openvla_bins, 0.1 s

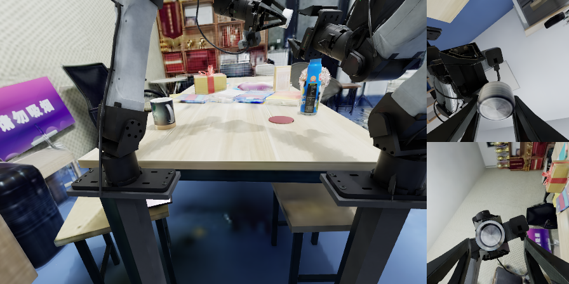R 220 -302 510, -40 -66 64, -8 72 69, 66. L 187 -336 525, 90 36 -22, 43 -76 50, 41. Camera 231, -6 -91 -40

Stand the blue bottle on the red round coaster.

132 129 133 129 140 122 185 124 130 126 129 120 132 0
